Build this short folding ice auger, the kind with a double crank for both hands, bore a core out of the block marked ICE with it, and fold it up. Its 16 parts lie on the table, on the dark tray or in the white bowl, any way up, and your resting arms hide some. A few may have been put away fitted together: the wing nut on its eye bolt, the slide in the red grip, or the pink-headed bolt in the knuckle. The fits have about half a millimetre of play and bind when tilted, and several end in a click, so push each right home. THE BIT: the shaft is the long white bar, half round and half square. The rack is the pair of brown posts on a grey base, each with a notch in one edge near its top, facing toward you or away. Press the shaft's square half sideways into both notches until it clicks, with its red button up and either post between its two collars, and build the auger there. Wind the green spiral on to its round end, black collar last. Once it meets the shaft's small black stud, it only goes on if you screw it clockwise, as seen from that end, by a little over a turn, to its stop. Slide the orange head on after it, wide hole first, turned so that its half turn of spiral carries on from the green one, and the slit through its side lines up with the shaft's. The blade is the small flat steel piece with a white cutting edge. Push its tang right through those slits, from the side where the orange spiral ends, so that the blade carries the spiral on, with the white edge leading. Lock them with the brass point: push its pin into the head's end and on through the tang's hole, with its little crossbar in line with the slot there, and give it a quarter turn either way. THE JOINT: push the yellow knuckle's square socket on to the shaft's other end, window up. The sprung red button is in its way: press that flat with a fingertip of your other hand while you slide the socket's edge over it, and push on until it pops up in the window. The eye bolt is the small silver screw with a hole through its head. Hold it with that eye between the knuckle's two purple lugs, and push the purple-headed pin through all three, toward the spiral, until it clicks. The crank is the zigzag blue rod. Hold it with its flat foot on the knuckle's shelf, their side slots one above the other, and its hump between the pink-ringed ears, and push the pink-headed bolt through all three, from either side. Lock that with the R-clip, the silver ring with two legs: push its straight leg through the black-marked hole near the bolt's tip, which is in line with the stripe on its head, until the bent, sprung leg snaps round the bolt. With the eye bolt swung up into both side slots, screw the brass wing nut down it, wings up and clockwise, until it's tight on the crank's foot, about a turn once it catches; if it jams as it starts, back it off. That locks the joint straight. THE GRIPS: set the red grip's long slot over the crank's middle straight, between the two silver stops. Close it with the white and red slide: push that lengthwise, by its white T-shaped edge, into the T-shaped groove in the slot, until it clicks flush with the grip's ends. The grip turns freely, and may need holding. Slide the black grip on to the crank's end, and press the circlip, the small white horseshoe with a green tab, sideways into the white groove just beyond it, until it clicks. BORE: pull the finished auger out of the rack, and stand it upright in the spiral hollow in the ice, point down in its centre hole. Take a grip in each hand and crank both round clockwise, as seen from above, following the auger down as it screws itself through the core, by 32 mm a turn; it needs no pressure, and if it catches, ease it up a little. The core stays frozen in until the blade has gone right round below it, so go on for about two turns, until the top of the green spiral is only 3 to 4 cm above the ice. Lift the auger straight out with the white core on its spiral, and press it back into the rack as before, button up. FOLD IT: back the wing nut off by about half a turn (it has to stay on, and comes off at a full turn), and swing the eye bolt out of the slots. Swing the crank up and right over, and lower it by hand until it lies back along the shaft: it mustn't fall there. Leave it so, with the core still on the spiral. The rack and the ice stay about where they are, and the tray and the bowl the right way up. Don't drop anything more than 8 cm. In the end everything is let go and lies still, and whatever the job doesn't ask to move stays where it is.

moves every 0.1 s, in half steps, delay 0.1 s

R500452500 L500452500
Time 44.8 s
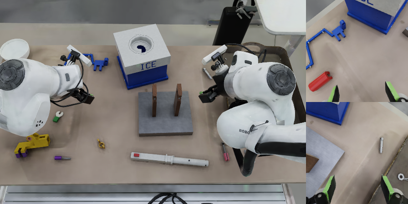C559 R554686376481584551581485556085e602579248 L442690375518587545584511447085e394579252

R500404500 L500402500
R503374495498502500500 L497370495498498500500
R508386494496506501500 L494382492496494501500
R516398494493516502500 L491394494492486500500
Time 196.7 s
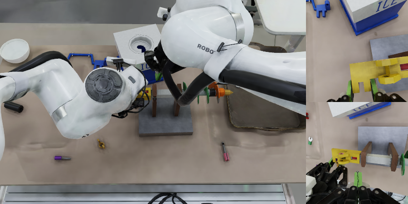C559 R507653363473596499596527504000e592580264 L480685357501592538600500499033e405579253

R516496502 L508500500
R510502502 L511500498504500499490
R508506502 L508500500
R508504502 L509500498
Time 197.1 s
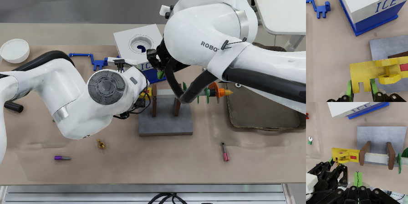C559 R508652363473596499596527504000e592580263 L480686357500592540600500499033e405579253

R507504504 L509500498
R507504504 L509500498
R505504503 L509500498
R504502501 L509500498
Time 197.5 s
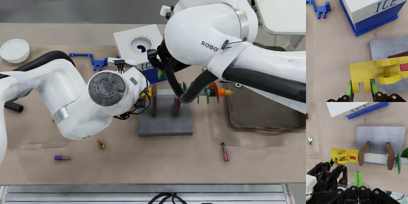C559 R509653364473596499596527504000e592580263 L480686357500592540600500499033e405579253

L509500498
L509500498
L509500498
L509500498
L509500498
L509500498
L509500498
L506500499500502500514
L504500499500502500507
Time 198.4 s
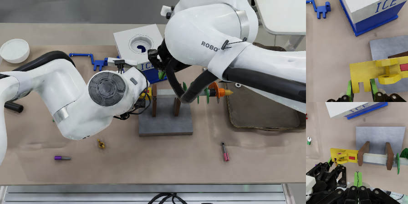C559 R509653364473596499596527504000e592580263 L480686357500592540600501499033e405579253

L502500499500502500513
L496500499500498500507
L494498501500498500505
L494498501
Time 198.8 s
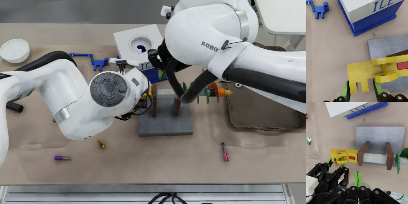C559 R509653364473596499596527504000e592580263 L481686356500592540600501498046e405579253

L494498501
L494498501
L496500499
hold
hold
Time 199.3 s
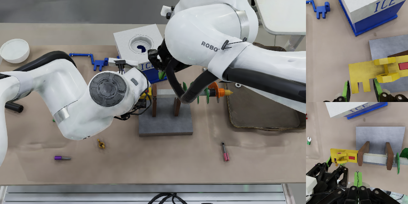C559 R509653364473596499596527504000e593580262 L481686356500592540600501499046e405579252

hold
R532524477499500496514 L499472487
R565548452498500491508 L500444475
R583562438498498489513 L478428480500508502500
R573556444500498492500 L458438496497516505500
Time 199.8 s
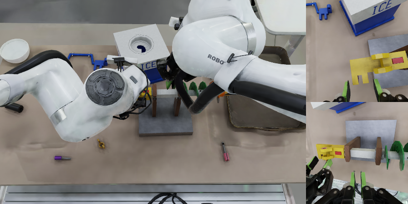C559 R521661355479598498598521504011e595579255 L480676353500591541600502496046e402579246

R570556447498498491513 L426456525490526506493
R575558446498498491508 L412460534490534506493
R575556444498498491510 L407462545490538506491
R575556446500498492500 L409466546490540506500
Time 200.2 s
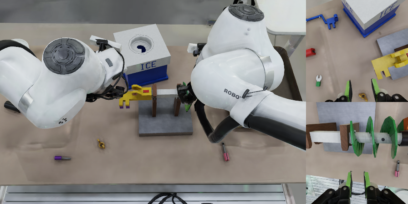C559 R537673343486599495599514505024e598580242 L462666360504594535596506472038e395580242

R574556448498498489500 L415476556488542505492
R575558446498498489500 L414482566488544505495
R573556446498498491500 L422496576491544504491
R575556446500498492500 L427502579491546504495
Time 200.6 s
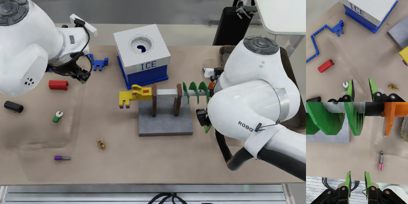C559 R551684333493600493600507506028e601582232 L445663371509596527584507446029e391579246

R577556446498498489500 L434512585493546502494
R575556446498498489500 L439518590493546502500
R542532471 L451532593494546501500
R512506495 L457538594492544500500
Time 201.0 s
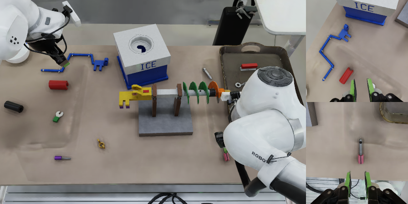C559 R566695322501600492600500507028e603585223 L431666389515597518560506420022e394579263

R494494507 L464544596494542499500
L468548597497540497500
L475556597497538497500
L479560594497536497500
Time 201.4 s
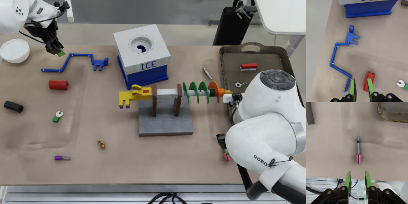C559 R566695322501600492600500507028e603586221 L423677408520597509532503405022e400585286

L488562594497534497500
L490564592497534495500
L492566593497532495500
L494568591499530496500
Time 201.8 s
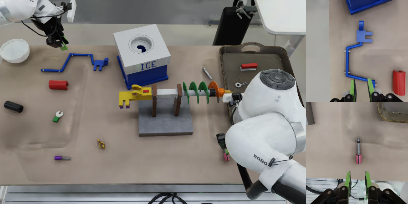C559 R566695322501600492600500507028e603586221 L420692429525597501503500400022e404600309

L497540555499516498500
L500508516
L501486494
L499496496
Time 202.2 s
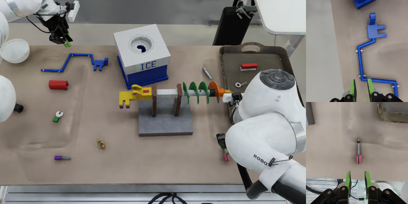C559 R566695322501600492600500507028e603586222 L420696436527596499496500400022e403610320

L496510499
L498506501
hold
hold
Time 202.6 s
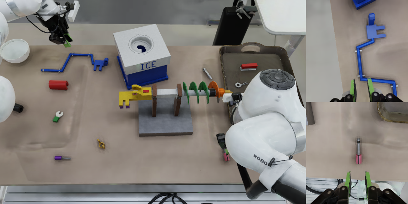C559 R566695322501600492600500507028e603585222 L419697436526597499496500400022e404610319

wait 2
R499526498 L506526499
R499548496500500502500 L513548499
R499544496 L510544502
R499532498 L508530502
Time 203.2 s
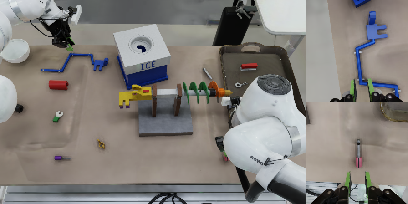C559 R566703321500600491600501507028e603584225 L421705436526597498496499400022e404611320

R499526498501500502500 L506522499
R499534496 L508532500
R499522498 L508524502
R497514497 L506514501
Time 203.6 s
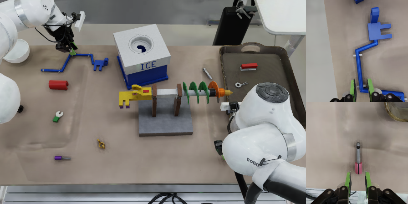C559 R566708321499600492600502507028e602583228 L422710436526597498496499400022e405613321

R499514498 L504510501
R499518496 L506516501
R499510498 L504512501
R499510498 L504510501
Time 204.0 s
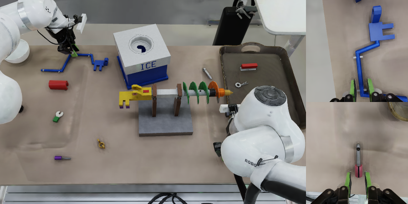C559 R566710321499600492600502507028e602583230 L423712436526597498496499400022e405614322

R499512498 L504510501
R499516498 L504514501
R497512497 L504512501
R499506498 L502506500
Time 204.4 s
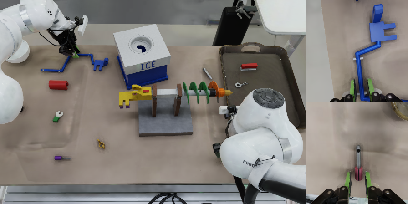C559 R566712321499600492600502507028e601582232 L424714436526597498496499400022e405614322

hold
hold
hold
L500500502
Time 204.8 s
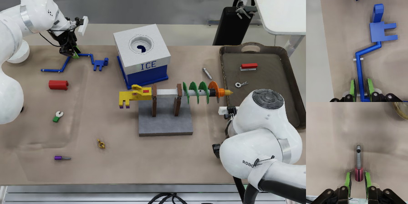C559 R566713321499600492600502507028e601582232 L424715436526597499496500400022e405615322

R502500499500502500500
hold
hold
hold
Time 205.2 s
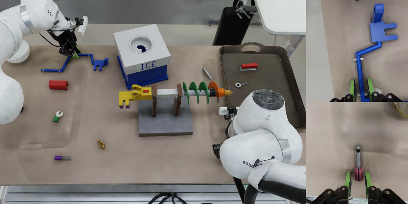C559 R566713320498600492600502506028e601582232 L424714436526597499496500400022e405615322

hold
hold
R500500500498500500472 L500500502500500498477
R500500500498500500472 L500500500500500498477
R500500502500500500475 L498500500500500500481
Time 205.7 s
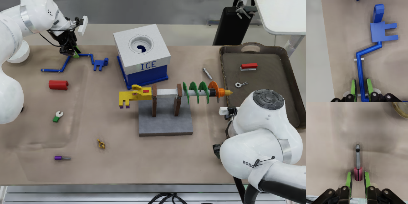C559 R566713320499600492600502506020e601582232 L424714436526596499496500400015e405615322

R500500502500500500485 L500500500500500500490
R500500500500500500485 L500500500500500500490
R500500500500500500485 L500500500500500500490
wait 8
R500478500 L500478500
R500456500 L500454500
R500440498 L500438498
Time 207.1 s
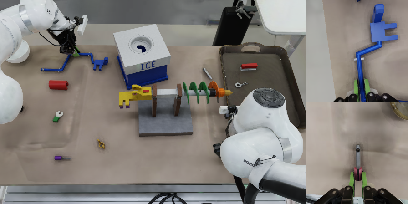C559 R566709321498600492600502506014e602583229 L424710436527596499496500400010e405614322

R501442496 L499442498
R500470498 L498472500
R500492498 L500494500
R500504498
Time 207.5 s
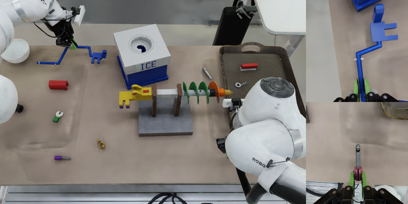C559 R566701320498600491600502506014e604585223 L424703436526596499496500400010e404611320

hold
hold
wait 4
R466466506 L512482458
R431430514 L522466417
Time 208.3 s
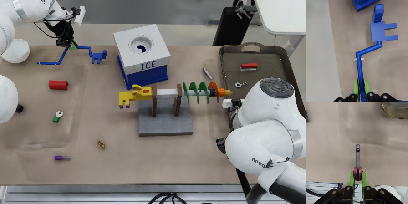C559 R565700321498600492600502506014e603585224 L424703434527596498496500400010e404607316

R404416516 L528456392
R407432517 L523462396
R402452522500500500490 L523470403500496502490
R394452522 L525468403
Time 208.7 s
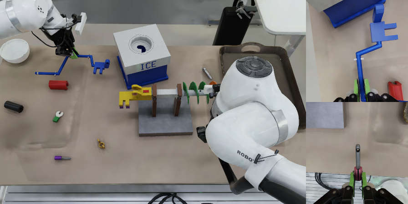C559 R544684325498600493600502506014e601583229 L431693413527596498497499400010e404593300

R388464520502502499490 L526462401501498502490
R390472523502502499490 L524464401502496500490
R389482525504502499490 L524466401
R389484527506502499490 L526466401501496502490
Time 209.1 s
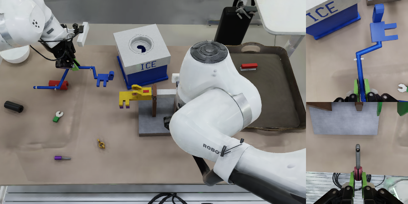C559 R520677329499600496600502505014e595580242 L437685392527596499499500400010e400583281

R389484527507502498490 L525464403501494502490
R386482528507504498490 L525462403501494502490
R394476530506504499490 L528478437
R402472530507502498490 L532490471
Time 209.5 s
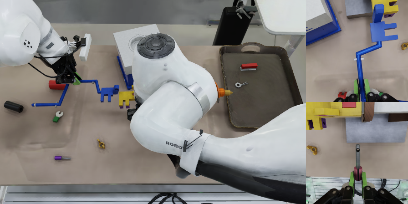C559 R497674334499600502600501503014e589580257 L442677373526596501502500400010e396579265

R446482534 L539504501
R484494539 L538502505
R508504529 L522498503
R500500508 L506500501
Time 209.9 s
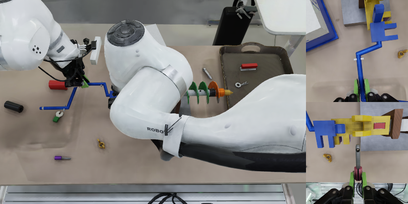C559 R490671342500600504600500502014e585581267 L449677373526597501502500400010e396579264

R497500495
hold
hold
hold
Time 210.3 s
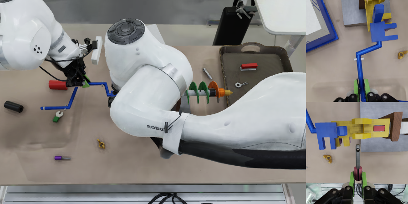C559 R490671341500600504600500503014e585582268 L449677373526597501503500400010e397579264

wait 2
L504500507500504500490
L505500512500508500490
L509500514500508500491
L507500512499508498490
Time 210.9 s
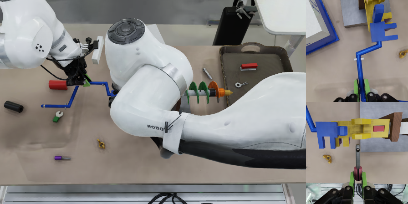C559 R490671341500600504600500503014e585582268 L450678375526597500498501400010e397579266

L508498508499506498490
L509498506498504500490
L510498502
L510498500
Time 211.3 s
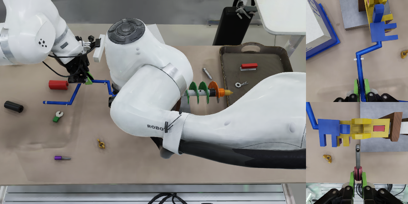C559 R490671341500600503600500503014e585582268 L452678376526596499495500400010e398580268

L506500501
L505498505
L502500507
L502498507
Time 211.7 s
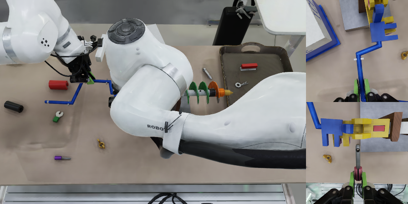C559 R490671341500600503600500503014e585582268 L453678377526596499495500400010e399580269

L502498500
L503498497500496500490
L504498493500494500490
L504498491502494500490
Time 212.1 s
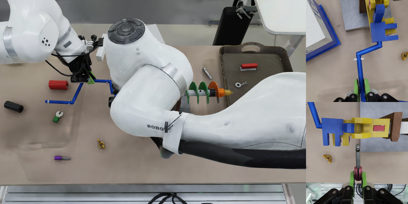C559 R490671341500600503600500503014e585582268 L453678376526596499496500400010e399580269

L501498494
hold
hold
hold
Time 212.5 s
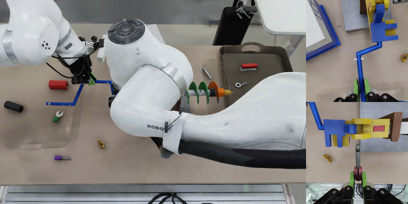C559 R490671341500600503600500503014e585582268 L453678376526596500498501400010e398579267

L503500497500496500490
L506500491500492500490
L509502490500492498490
L506502491500494498490
L507504496
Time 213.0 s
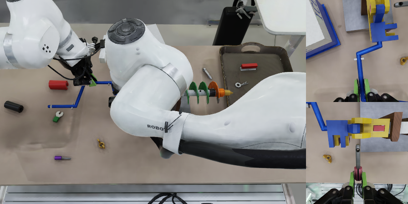C559 R490671341500600503600500503014e585582268 L454678374527596501502500400010e398579266

L509504498
L507502498
L502502500
hold
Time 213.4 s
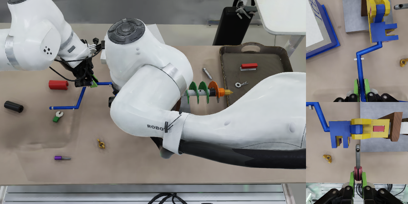C559 R490671341500600503600500503014e585582268 L455678374527596501503500400010e398579266

hold
R499500506498500501490
R500500510
R503500515496500501490
R503498513
R499498512
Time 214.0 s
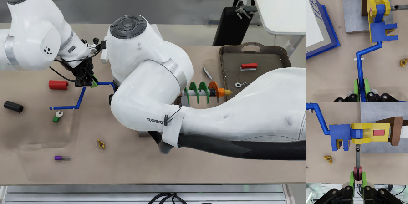C559 R490671343499600501600501503014e585582270 L455678374527596501503500400010e398579266

R499498512
R502500509
R501498506
hold
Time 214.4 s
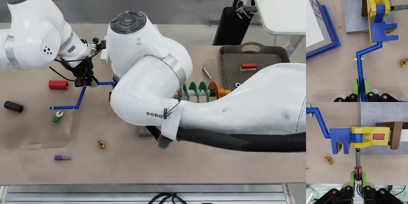C559 R490671344499600501600501503014e584582272 L455678374527596501503500400010e398579266

hold
R501498506
R500500510
R499500512
R499500512
R499500512
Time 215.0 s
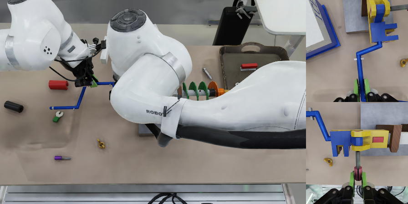C559 R490671346499600501600501503014e584583273 L455678374527596501503500400010e398579266

R499500512
R500500510
R500500508
hold
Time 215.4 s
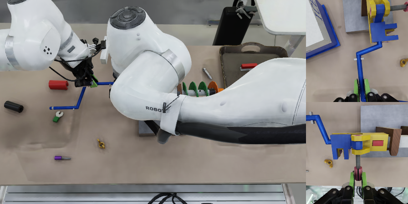C559 R490672347500600501600500503014e584583274 L455678374527596501503500400010e398579266

hold
R500500510
R498500516
R499500520
R497500520
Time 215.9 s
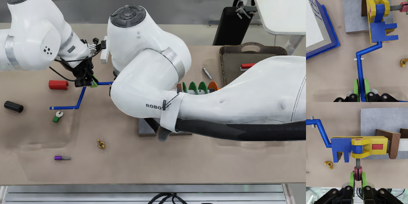C559 R490672349499600501600500503014e584583275 L455678374527596501503500400010e398579266

R499500512
R500500510
R499500512
R499500514
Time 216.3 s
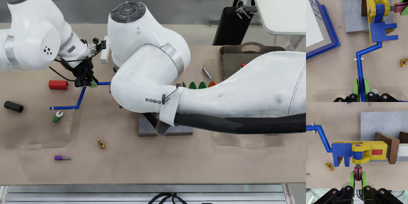C559 R490671352500600501600500503014e583584277 L455678374527596501503500400010e398579266

R498500516
R498500516
R499500514
R498502508
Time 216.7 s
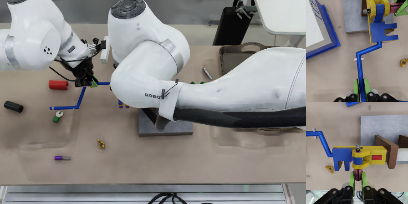C559 R490671355500600501600500503014e583585279 L455678374527596501503500400010e398579266

R499502506
R499502506
R499502506
R499502506
R499502506
R499502506
R499502506
R499502506
R499502506
R499502506
R499502506
R499502506
R497500503502500500514
R498500501502500500507
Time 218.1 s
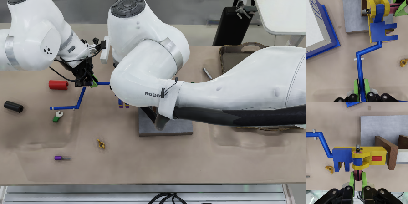C559 R490671355500600501600500503014e583585279 L455678374527596501503500400010e398579266

R496500501500500500513
R499500494498502500505
R499500494498502500505
R501500494
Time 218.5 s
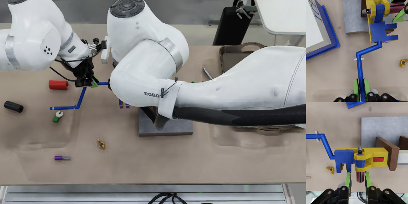C559 R489671355499600501600501502027e583585280 L456678374527596501503500400010e398579266

R501500496
R503500497
R503500497
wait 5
R500468498
R500436498
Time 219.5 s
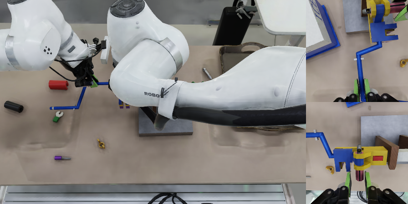C559 R489671355500600501600500502027e583585279 L455678374527596501503500400010e398579266

R527428509500508500500
R553446521500518500500
R585474539498528500500
R599482542498536500500
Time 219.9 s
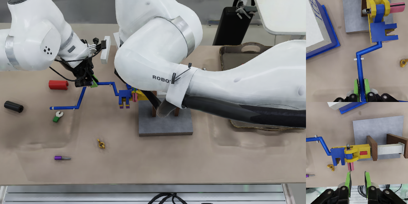C559 R500657359500600501599500489027e586583274 L455678374527596501503500400010e398579266

R607494542500538500500
R605500542500536500500
R601512541500536500506
R602518545500536500506
